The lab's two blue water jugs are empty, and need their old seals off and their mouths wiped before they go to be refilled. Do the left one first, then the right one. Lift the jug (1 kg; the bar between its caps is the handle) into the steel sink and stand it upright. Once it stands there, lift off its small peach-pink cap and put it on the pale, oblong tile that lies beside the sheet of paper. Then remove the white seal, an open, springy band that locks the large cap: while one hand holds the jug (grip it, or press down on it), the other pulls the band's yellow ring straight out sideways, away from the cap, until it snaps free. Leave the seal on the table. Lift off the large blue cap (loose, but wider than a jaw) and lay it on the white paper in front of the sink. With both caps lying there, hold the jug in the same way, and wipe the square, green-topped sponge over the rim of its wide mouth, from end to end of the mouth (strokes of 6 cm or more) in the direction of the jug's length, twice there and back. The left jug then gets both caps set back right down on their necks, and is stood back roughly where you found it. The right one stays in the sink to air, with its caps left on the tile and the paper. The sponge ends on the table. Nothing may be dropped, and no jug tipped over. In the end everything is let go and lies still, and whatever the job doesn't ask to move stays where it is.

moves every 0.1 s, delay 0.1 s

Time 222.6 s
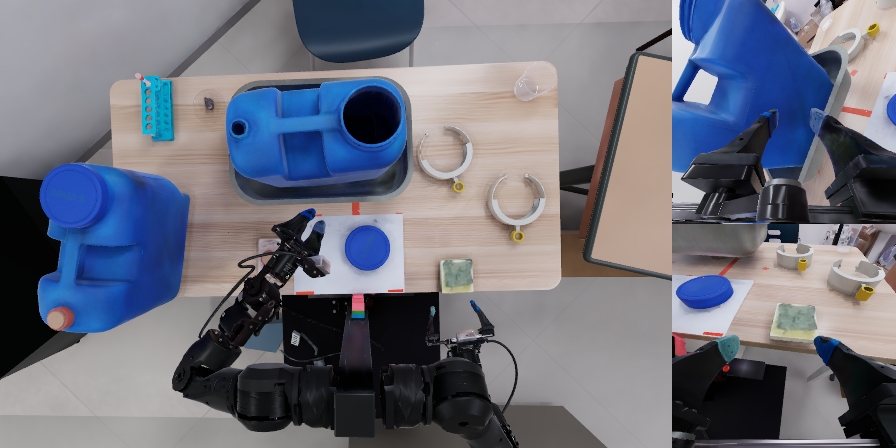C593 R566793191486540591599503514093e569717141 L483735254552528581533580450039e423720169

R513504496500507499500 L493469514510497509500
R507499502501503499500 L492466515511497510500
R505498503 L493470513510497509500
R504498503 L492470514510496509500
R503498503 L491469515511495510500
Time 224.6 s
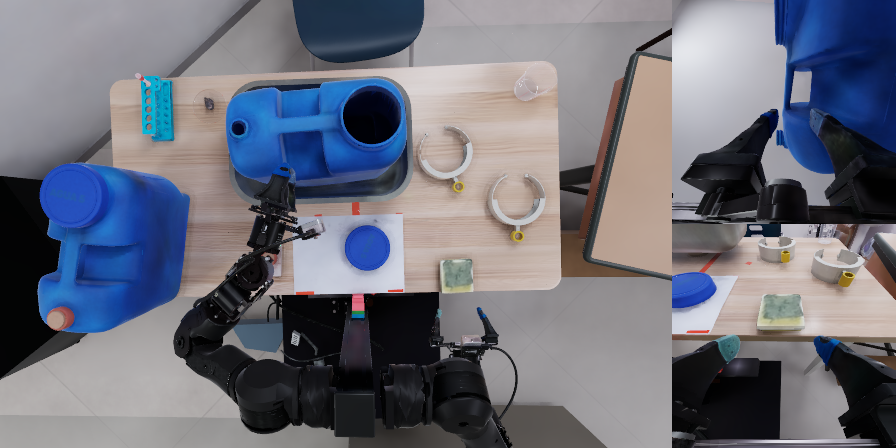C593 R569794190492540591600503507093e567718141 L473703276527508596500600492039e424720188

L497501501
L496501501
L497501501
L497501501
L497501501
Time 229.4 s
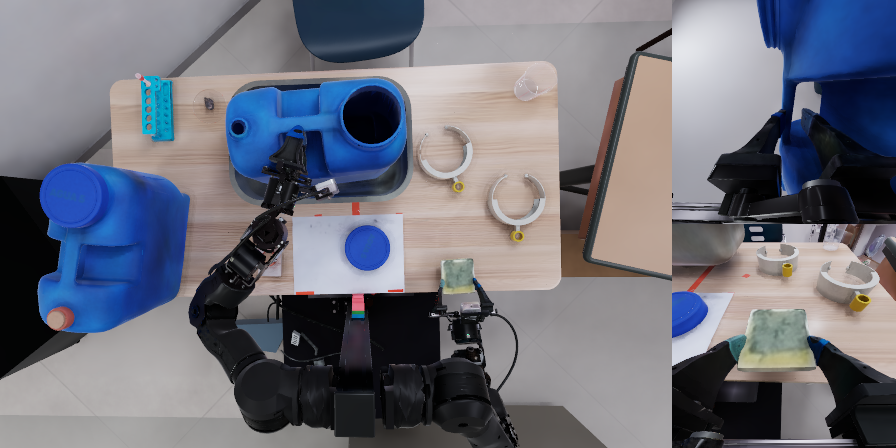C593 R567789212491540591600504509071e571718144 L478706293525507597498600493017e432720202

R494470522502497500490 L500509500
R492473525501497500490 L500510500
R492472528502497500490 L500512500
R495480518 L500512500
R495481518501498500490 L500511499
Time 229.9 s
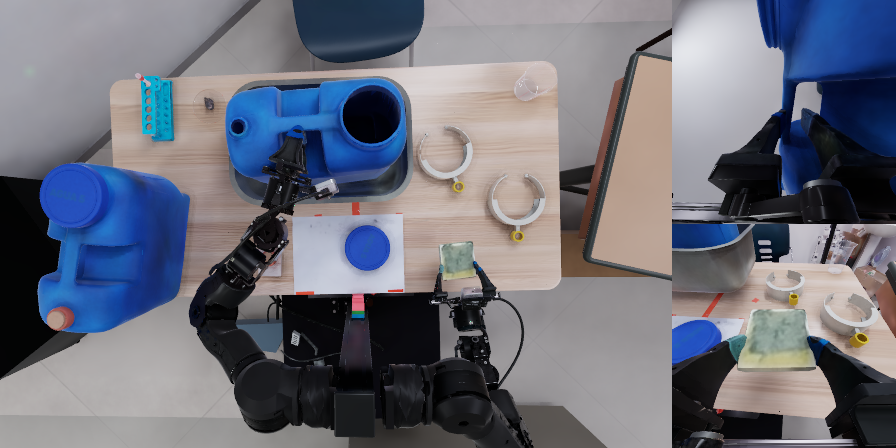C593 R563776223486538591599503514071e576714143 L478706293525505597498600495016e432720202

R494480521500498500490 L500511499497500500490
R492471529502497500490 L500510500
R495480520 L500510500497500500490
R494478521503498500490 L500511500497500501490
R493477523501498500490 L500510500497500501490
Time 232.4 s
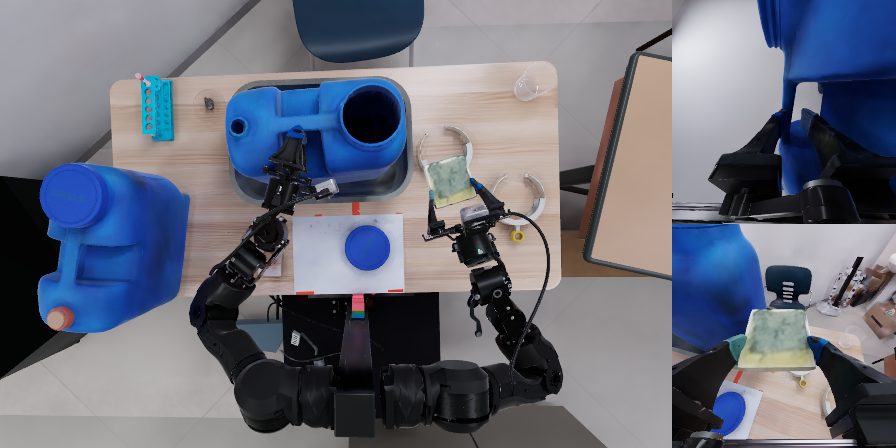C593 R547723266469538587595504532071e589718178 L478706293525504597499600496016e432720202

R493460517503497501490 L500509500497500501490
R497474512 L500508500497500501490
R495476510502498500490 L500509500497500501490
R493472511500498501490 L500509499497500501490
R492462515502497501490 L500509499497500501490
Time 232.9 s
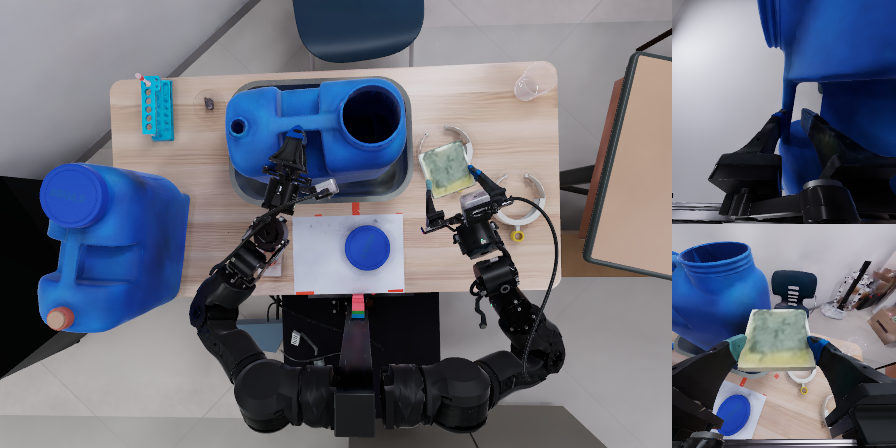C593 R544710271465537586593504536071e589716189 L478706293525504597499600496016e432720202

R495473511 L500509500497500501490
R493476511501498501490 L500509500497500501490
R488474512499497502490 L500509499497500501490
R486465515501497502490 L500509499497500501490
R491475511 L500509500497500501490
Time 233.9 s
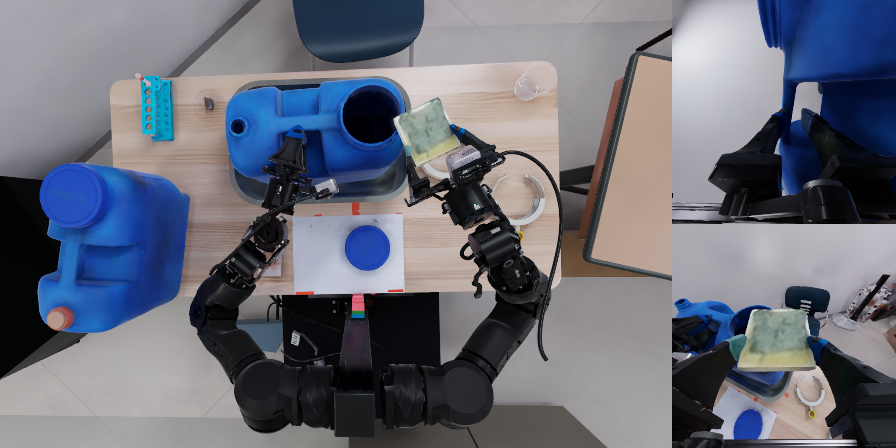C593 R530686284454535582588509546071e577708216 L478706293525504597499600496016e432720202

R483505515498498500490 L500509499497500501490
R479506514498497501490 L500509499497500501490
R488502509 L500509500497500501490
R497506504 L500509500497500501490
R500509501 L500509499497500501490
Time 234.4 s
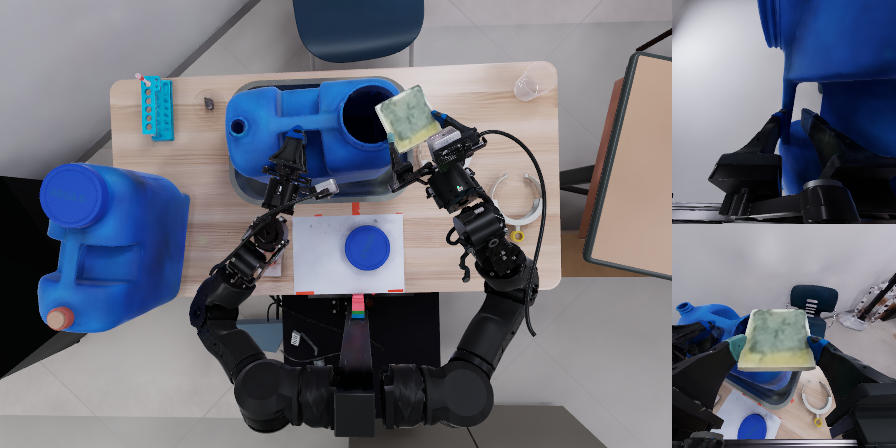C593 R524688289452536580587510548071e573707220 L478705293525504597499600496016e432720202

R500513500 L500508499497500501490
R499512500 L500509500497500501490
R500509500 L500509500497500501490
R500508499 L500509499497500501490
R500508499 L500509499497500501490
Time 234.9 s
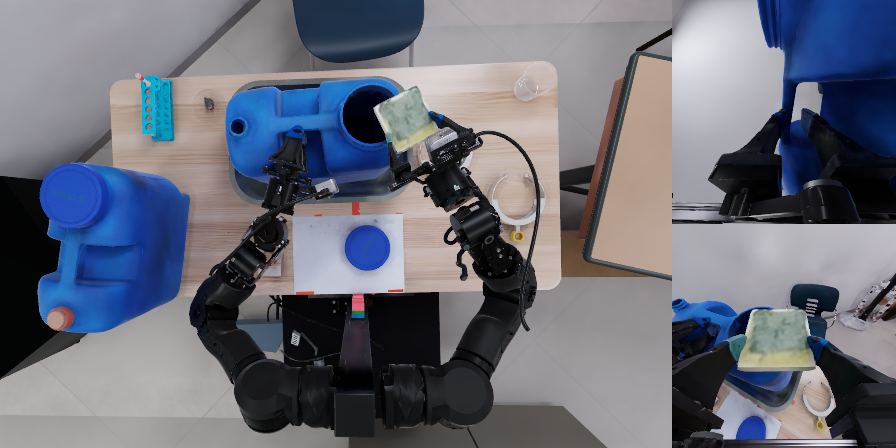C593 R524693289452536580587511548071e573710218 L478706293525504597499600496016e432720202

R501509500 L500509500497500501490
R501509500 L500509500497500501490
R501508499 L500509499497500501490
R501506499 L500509499497500501490
R501506499 L500509500497500501490
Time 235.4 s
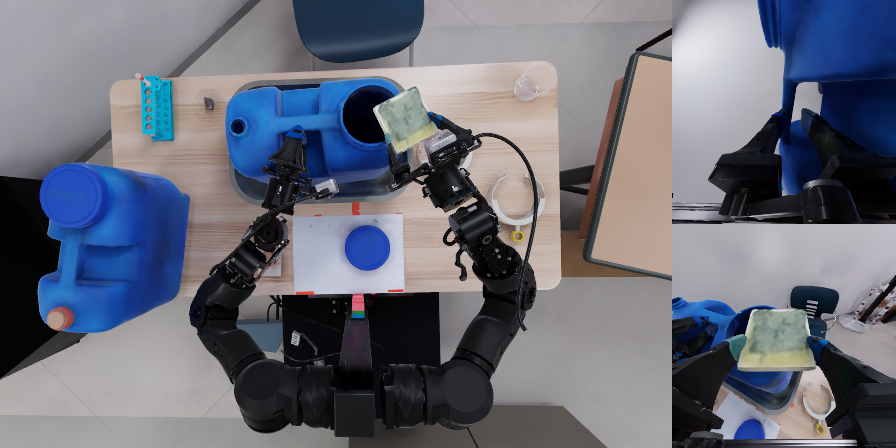C593 R523694289452534580587510548071e573711217 L478705293525504597499600496016e432720202

R501506500 L500509500497500501490
R501506499 L500509499497500501490
R501505499 L500509499497500501490
R501504500 L500509500497500501490
R501504500 L500509500497500501490
R501504500 L500509500497500501490
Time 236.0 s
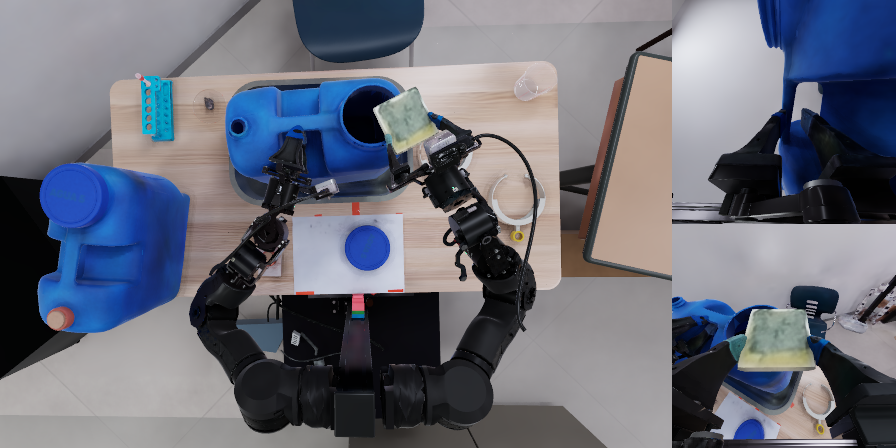C593 R524695289452535580587510548071e573711217 L478706293525504597499600497016e432720202

R501503500 L500509500497500501490
R500503500 L500509500497500501490
R500503500 L500509500497500501490
R500503500 L500509500497500501490
R500503500 L500509500497500501490
R500502500 L500509500497500501490
R500502500 L500509500497500501490
L500509500497500501490
L500509500497500501490
L500509500497500501490
L500509500497500501490
L500509500497500501490
R499504500500500502490 L500509500497500501490
R498507500500500504490 L500509500497500501490
R488505499499500504490 L500509499497500501490
R477504498 L500509499496500501490
R465503496 L501509499496501501490
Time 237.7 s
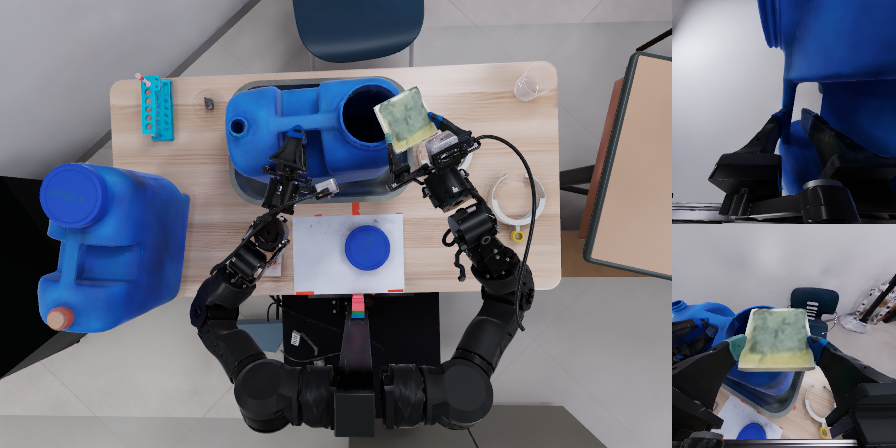C593 R523695289453532582588512546071e572712217 L477705294524503597499600497016e432720202

R455501494499495500490 L502509498496502501490
R446502490498492500490 L503508498497502501490
R441505488497491501490 L504508498497502501490
R443508486497491496490 L504508498497502501490
R446511486496491492490 L504508498497502501490
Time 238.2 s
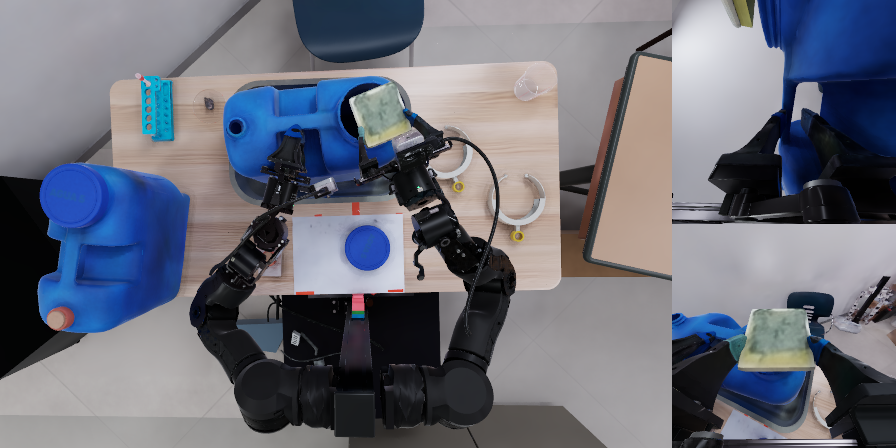C593 R509693291460531586591507540071e563710223 L477706294523504597499600496016e432720202

R454509486495490490490 L504508498497502501490
R463509487495491489490 L504508498497502501490
R478508489496493489490e489494506 L504508498497501501490
R486507489497493491490e494496503 L504508498497501501490
R499506490496493496490 L504508498497502501490
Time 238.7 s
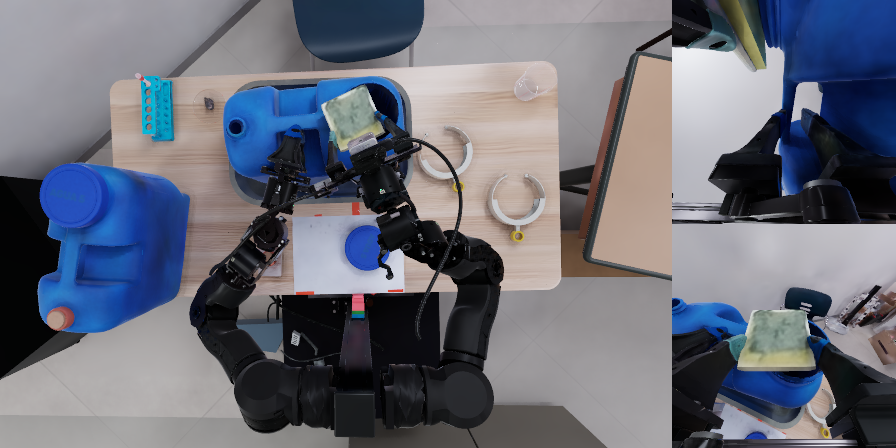C593 R501693289464538585590492542071e558706227 L477706294523504597499600496016e432720202

R509505492495494498490 L503508499497502501490
R521504494496495499490 L504508499497502500490
R532502498497498499490 L504507499497502500490
R541503502 L504508499497501501490
R546504504499504499490 L503508499497501501490
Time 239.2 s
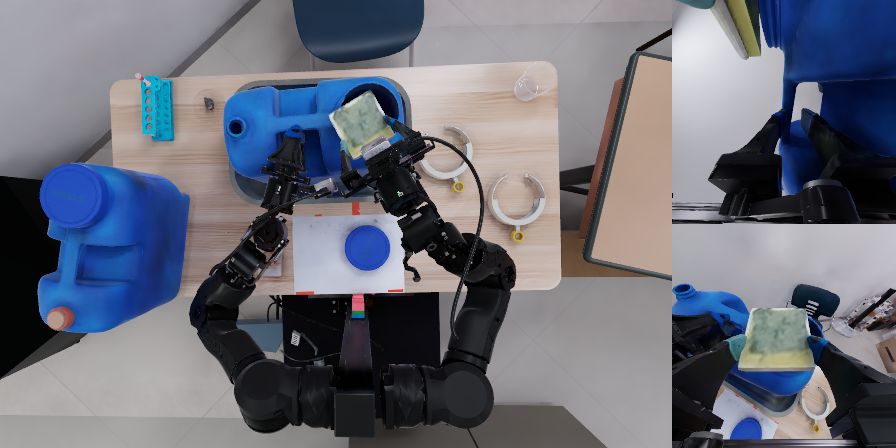C593 R507693287455541579585494552071e563707225 L477706294524504597499600496016e432720202

R546506506499505503490 L503508499497501501490
R540507505499504508490 L503508499497501501490
R532508505499504510490 L503508499497501501490
R527508504499504510490 L503508499497501501490
R516508503498504508490 L502508499497501501490
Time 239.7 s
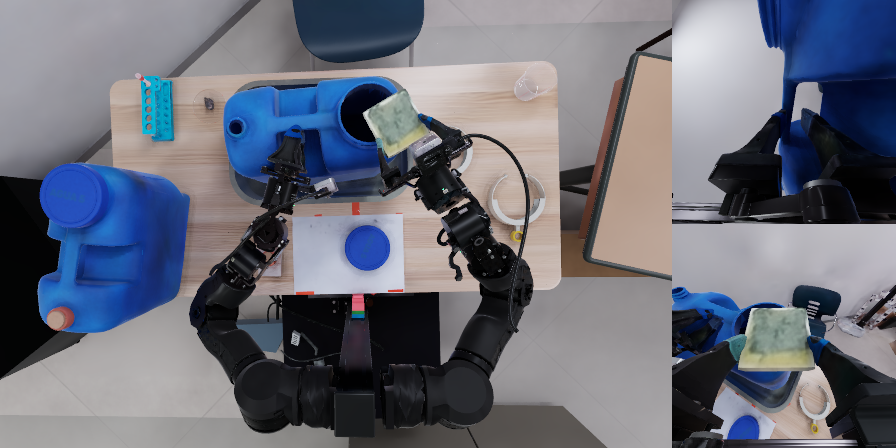C593 R521695288448535578585507553071e572711219 L477706294524504597499600496016e432720202

R508506503498505507490 L503508499497501501490
R495504503498504504490 L503508499497501501490
R484503502499503501490 L502508499497501501490
R472502500 L503508498497501501490
R461501496 L504507498497502501490
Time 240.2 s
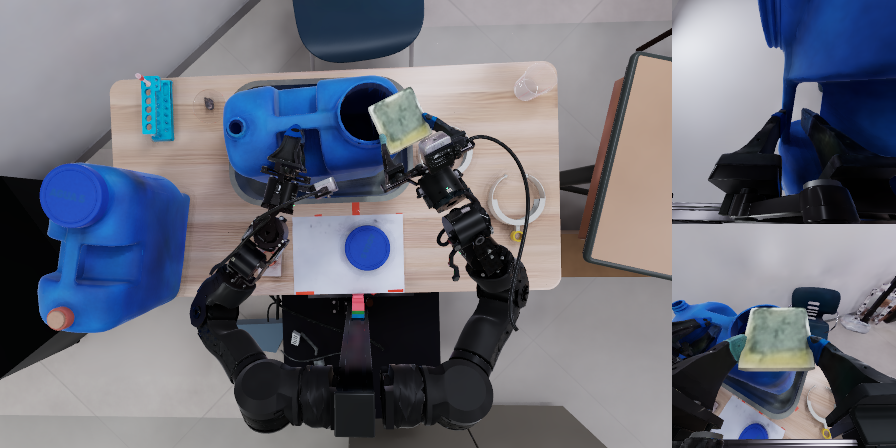C593 R520695290455533583589512544071e569713219 L476706294522504597500600496017e432720202

R451501493499495501490 L506508497497503501490
R444503490498492501490 L506508497497503501490
R444507487497491496490 L506508497497503501490
R446510486496491492490 L506508497497503501490
R454508486496491490490 L506507497497503501490
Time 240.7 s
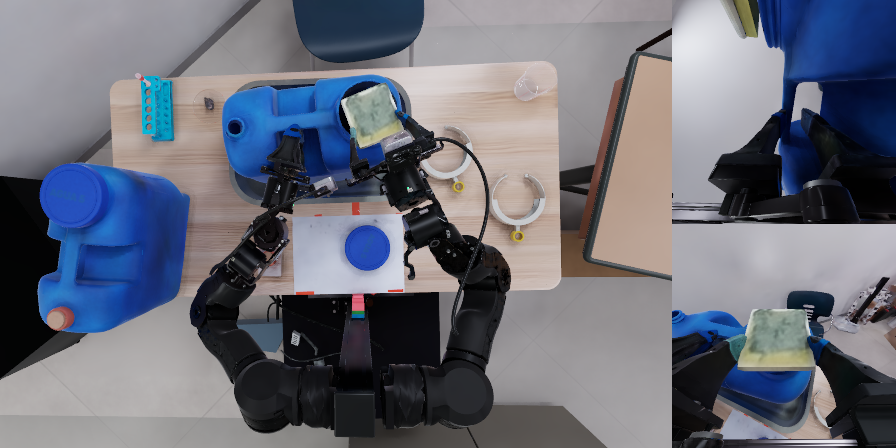C593 R506693290461533586591505540072e561710224 L476706294522504597500600496016e432720202

R463509487495491489490 L506508497497503501490
R479508489496492490490e489493506 L506508497497503501490
R487506490496493491490e494496503 L506507497497503501490
R499506491496493495490 L506507497497503501490
R509505492496494498490 L506507497497503501490
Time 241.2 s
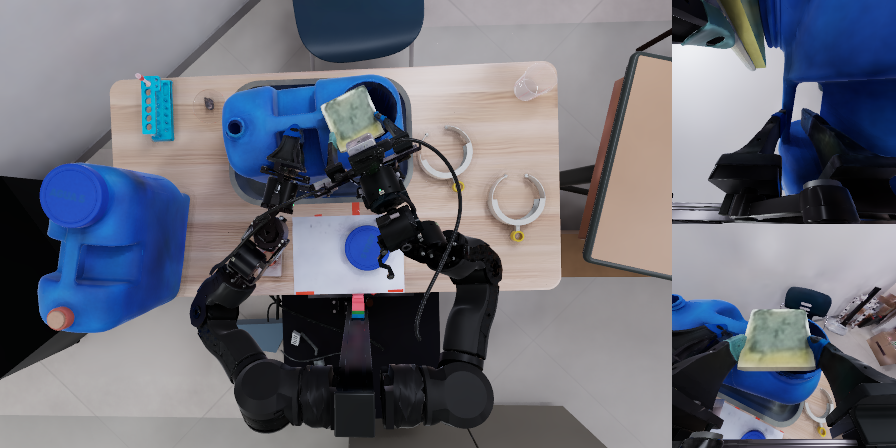C593 R501693289462539584589491544072e558707227 L476706294522504597500600496016e432720202

R521503494496496500490 L506508497497503501490
R533502498497499500490 L506507497497503501490
R541503502 L506508497497503501490
R544503505499503499490 L506508497497503501490
R534504505500504498490 L506508497497503501490
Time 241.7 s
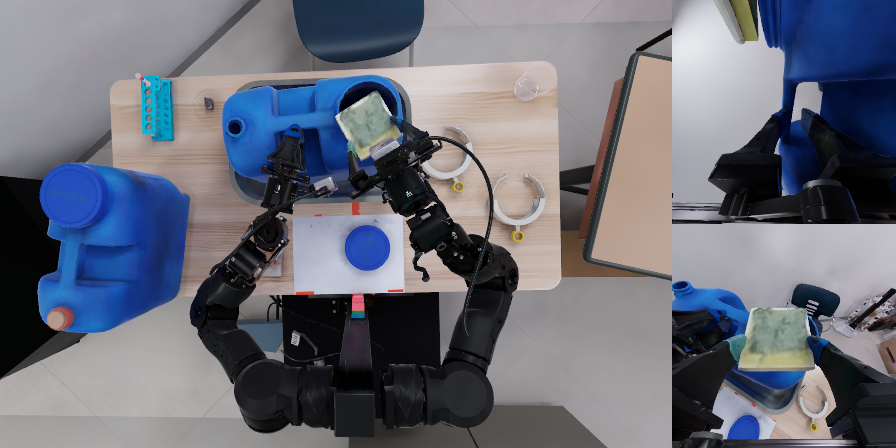C593 R512694287455542579585495552072e565708224 L476706294522504597500600496016e432720202

R529504505500504502490 L506508497497503501490
R527504504500503505490 L506508497497503501490
R528504504500504506490 L506508497497503501490
R525506504499504507490 L506508497497503501490
R522507504499504508490 L506508497497503501490
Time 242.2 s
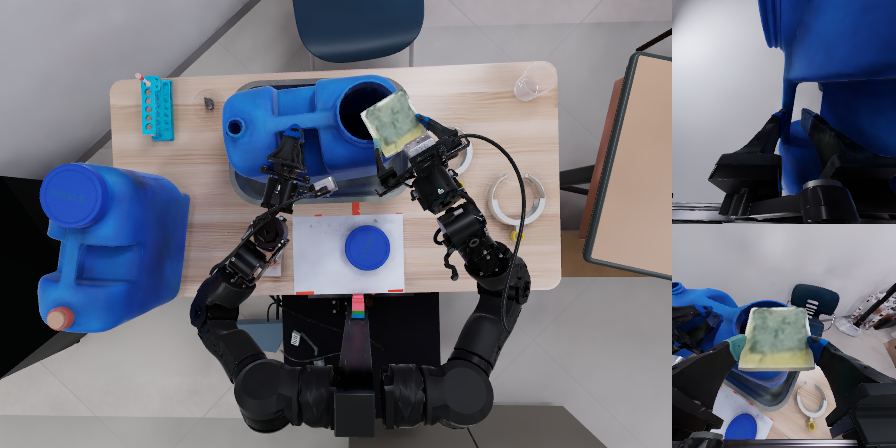C593 R519694288451538579585502552072e571710220 L476706294522504597500600496016e432720202

R518505504499504506490 L506508497497503501490
R512503504499505501490 L506508497497503501490
R507502504499505497490 L506507497497503501490
R503501503500504495490 L506507497497503501490
R501500503500504495490 L506508497497503501490
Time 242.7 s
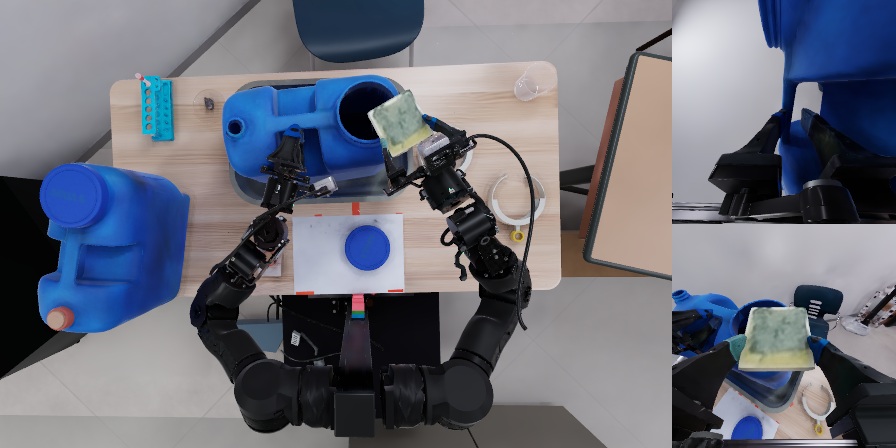C593 R521695288450536579585506552072e572712218 L476706294522504597500600496016e432720202

R499500503500503495490 L506507497497503501490
R499500503500502497490 L506507497497503501490
R500500502 L506508497497503501490
R501500503 L506508497497503501490
R501500503 L506508497497503501490
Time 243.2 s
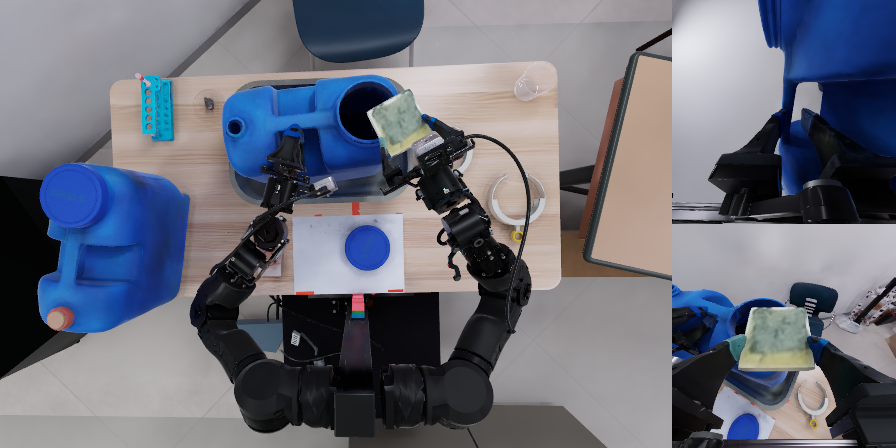C593 R521695288453539579587503550072e571711219 L476706294523504597500600496016e432720202

R501500502 L506508497497503501490
R501501502 L506507497497503501490
R501500502 L506508497497503501490
R500500502 L506508497497503501490
R500500502 L506507497497503501490
R500500502 L506507497497503501490
R500501502 L506508497497503501490
R501500502 L506508497497503501490
R501500502 L506507497497503501490
R500500502 L506508497497503501526
R500501502 L506508497497503501526
R500500502 L506506497498502501521
L506498498
L504496498
L503496498
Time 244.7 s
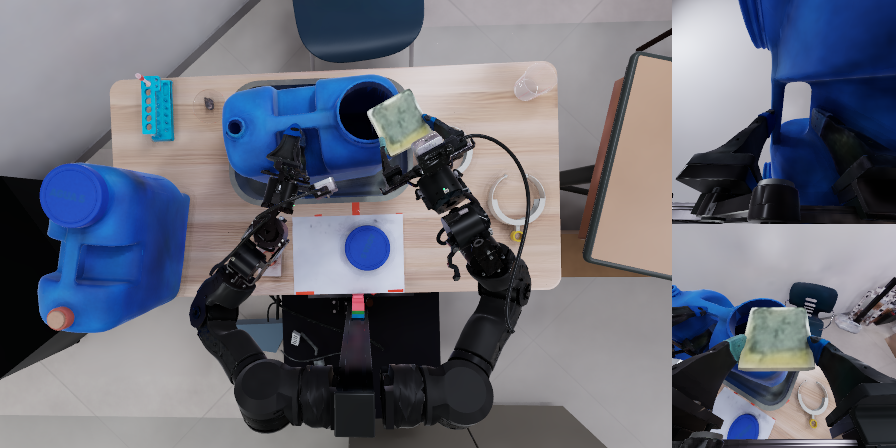C593 R521695288453539580587503550072e571710219 L476709294523508597498600492043e432720201

L503497499
R505485498501502500490 L500488493
R510469494502502501490 L497480486
R520470486504504502490 L491478480
R528475481507506503490 L484477478505497499500
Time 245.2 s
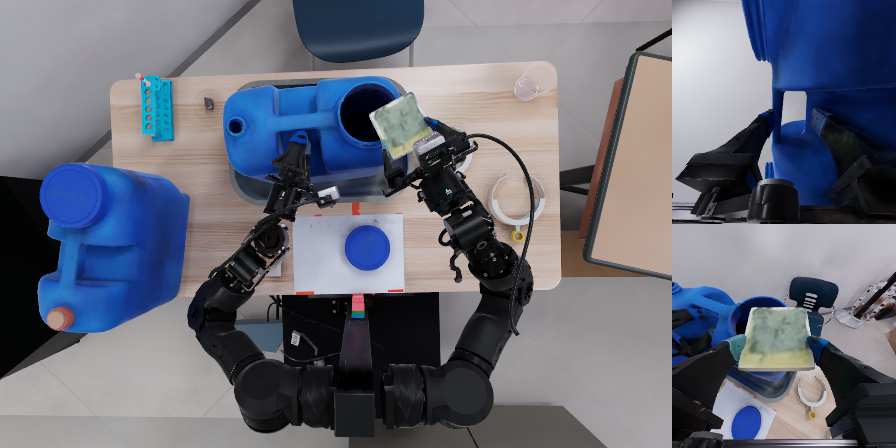C593 R524693286456543579588504548072e572709219 L479708289528512595497599488043e431720200

R527479477509505503490 L483479476505497499500
R522490478509504503490 L485480476505497499500
R520501481509504502490 L485479476505497499500
R517509481507504502490e520510464 L485480476505497499500
R510499488507502502490e514503477 L487483486505497499500
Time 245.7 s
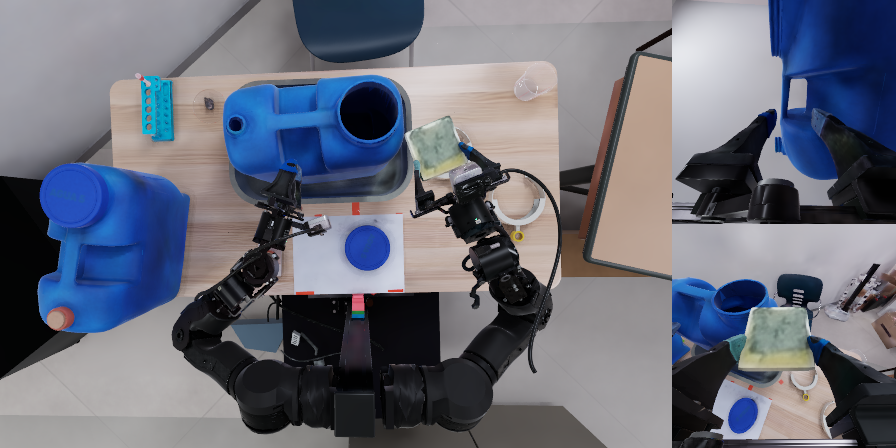C593 R538698275464541584592505538072e582713206 L475704275528512595497599488043e423717190

R507501491507502501490 L488483486505497499500
R507507490508503501490 L486481481505496499500
R509517487506503501490 L486479477505497499500
R504505492506502501490 L490483486505497499500
R504505493506502501490 L492485496505497499500
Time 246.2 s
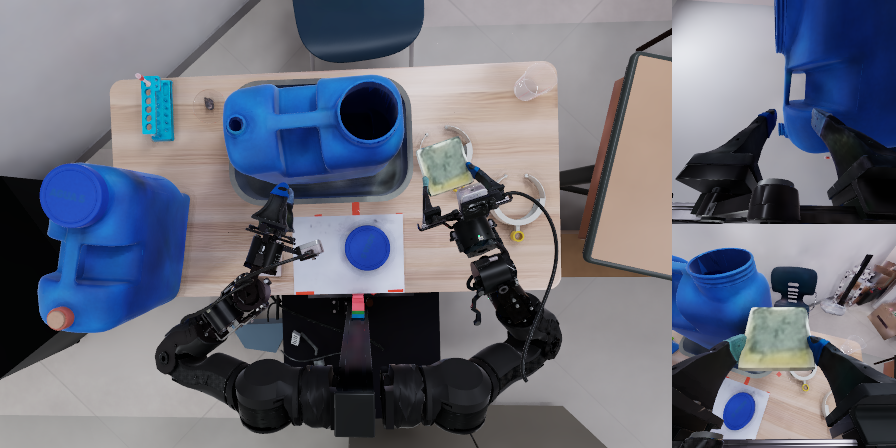C593 R543711270467543584594505534072e587716192 L472701265527512595497599488043e418712182

R505508492508502501490 L494487502505497499500e497495500
R507519488506503500490 L493486503505497499500
R503506493506502500490 L494487503505497499500
R502505493506501501490 L493486503506497499500
R505507492508502501490 L496491502504498499500
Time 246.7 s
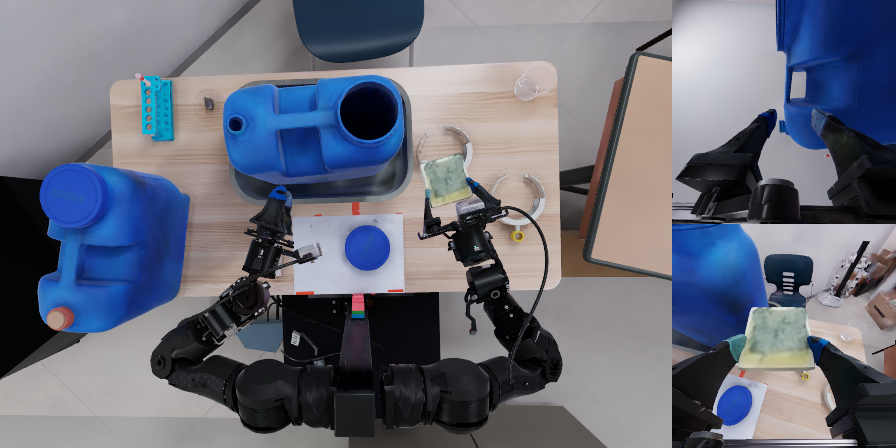C593 R546722265472542586596505529072e588718181 L471701265526511596498599489043e417711181

R506518488505503501490 L497495501
R502505494506501501490 L498497501
R502504494507501501490 L499498500
R506507492508503501490
R506518487505503501490
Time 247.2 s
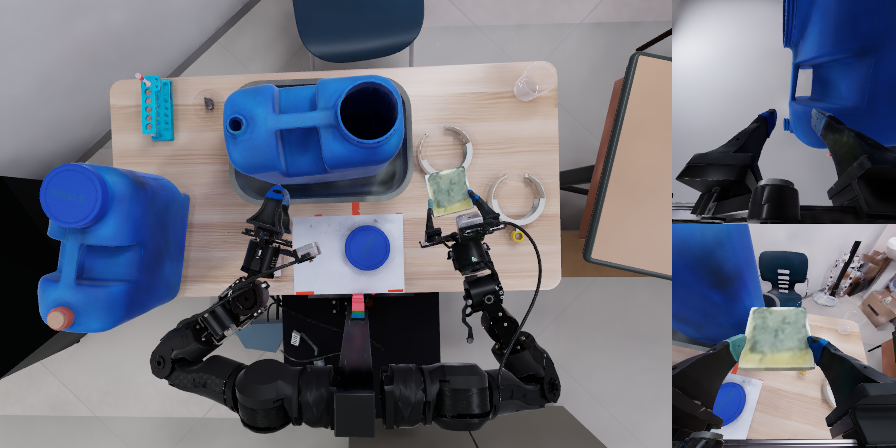C593 R549735259476542587597503525072e587718169 L470699266525509596499600491043e417710181

R504506494505502501490
R506505494506502501490
R508507492508502501490
R509518486505503501490
R506505494505503501490
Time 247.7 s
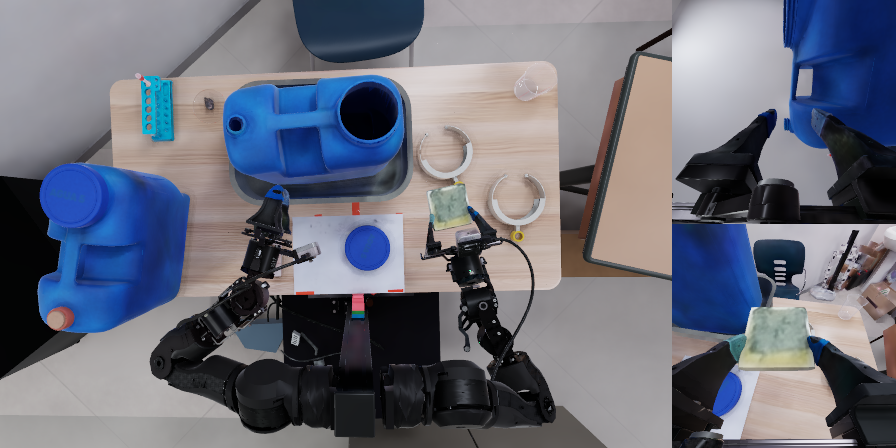C593 R553748251479543588597503522072e585717159 L470699266525508596499600492043e417710181

R506504494506502501490
R507507492507502501490
R510518485505504501490
R506505494506503500490
R505506493505502501490
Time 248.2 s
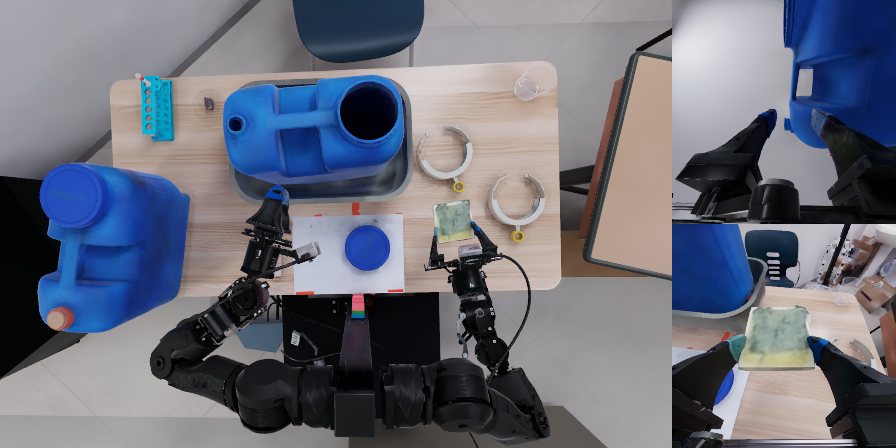C593 R557759243483544588598503518071e582715152 L470699266525508596499600492043e417710181

R508507491507502501490
R511516484505503501490
R506506493505502500490
R506505494506502500490
R508507491508503501490
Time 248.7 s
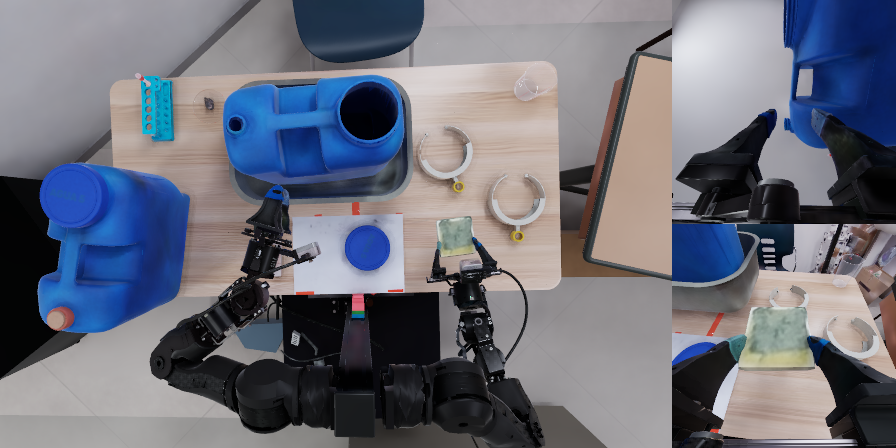C593 R560768236485543589599502516071e579714147 L470699266525508596499600492043e417710181

R511516484505504501490
R506506493505502500490
R506504495506502500490
R507507492507502501490
R510516485506503500490
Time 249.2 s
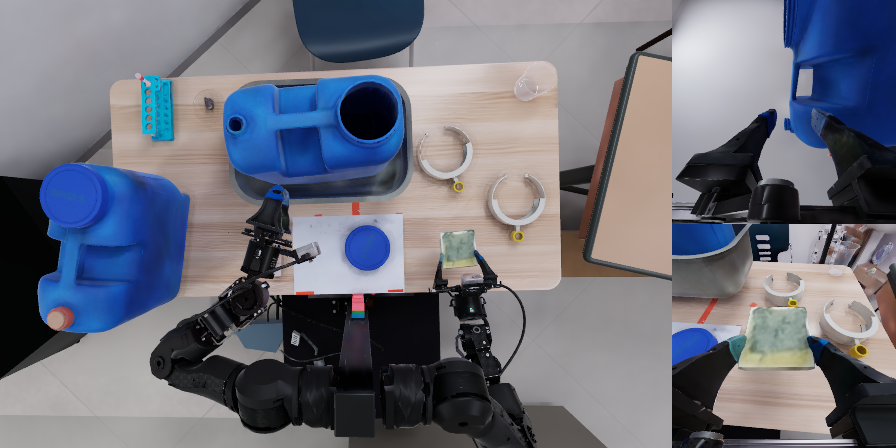C593 R564779226488544589599503512071e576715145 L470699266525508596499600492043e417710181

R507506495506503500490e489508498
R506507497506503501490
R507509498508503501490
R510515494506504499490
R504505501506502500490
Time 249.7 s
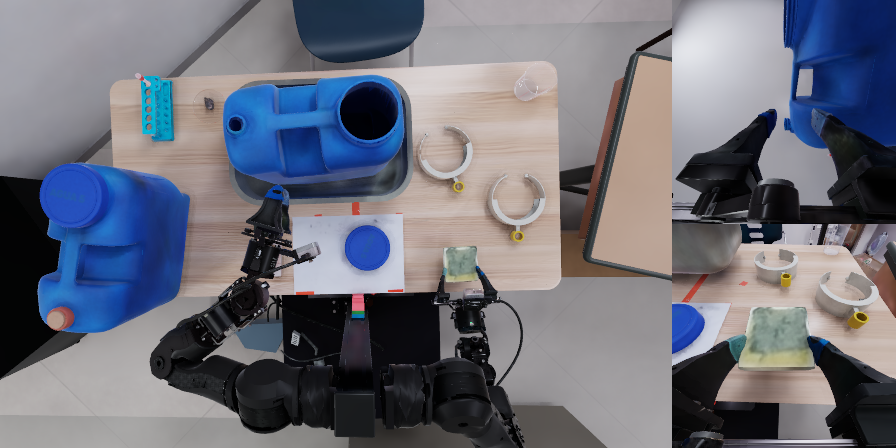C593 R568791215492545589600502507071e572719144 L470699266525508596499600492043e417710181

R502503509507501500490
R502503513509501500490
R501505513508501501490
R501502513507501501490
R501498514507501500490
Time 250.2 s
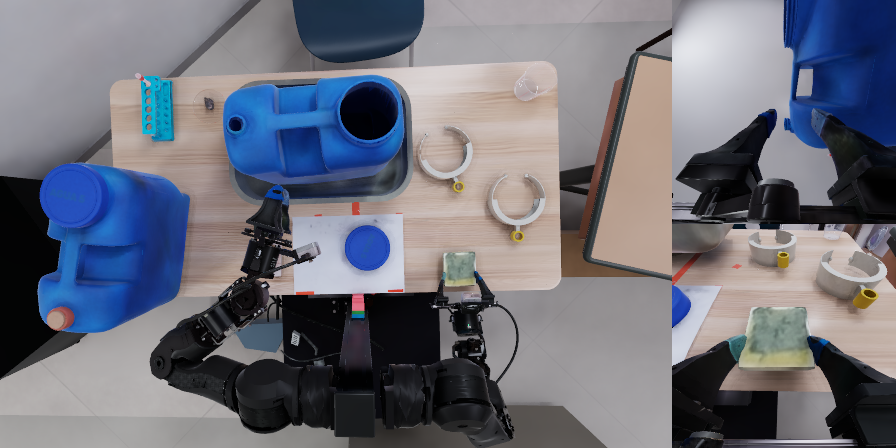C593 R569797213493545589600502507071e569723147 L470699266525508596499600492043e417710181

R500495514508501500490
R499495515508501501490
R499495516508500501490
R500495516508500501490
R500496516507501500490
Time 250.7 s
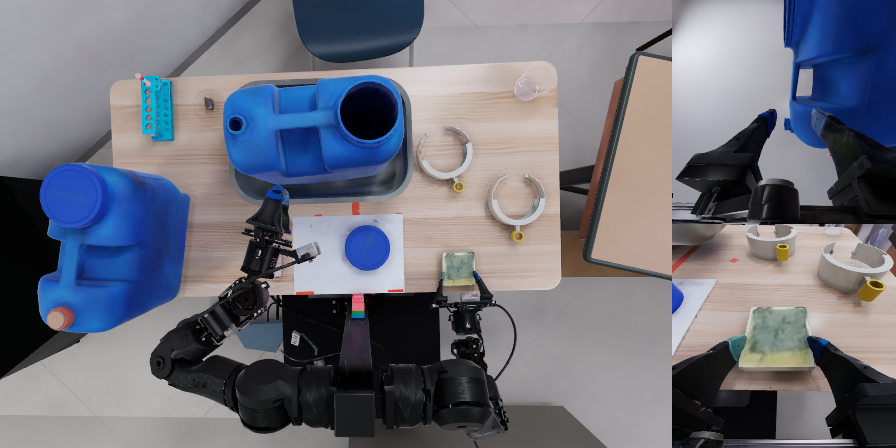C593 R569801213493544589600502507071e568726150 L470699266525508596499600492043e417710181

R500494516506501500490
R499493516506501501490
R499493516505501501490
R498493515505501500490
R498492515505501500490
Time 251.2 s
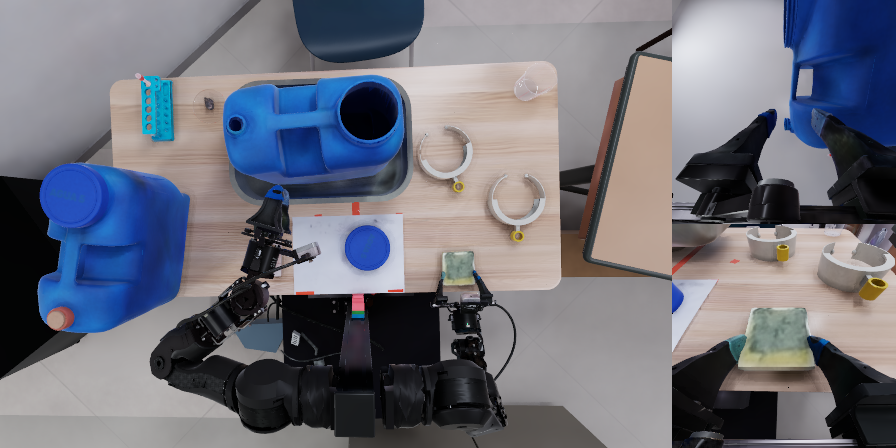C593 R569802213492543590600503507071e567727151 L470699266525508596499600492043e417710181

R499493515505501500490
R499493515505501500490
R499492515505501500490
R499493515505501500490
R499493515505501500490
R499493515505501500490
R499492515505501500490
R499493515505501500490
R499493515505501501490
R498493515505501501523
R499493515505501500523
R499492515505501500519
R500488515507501500500
R500491511505500500500
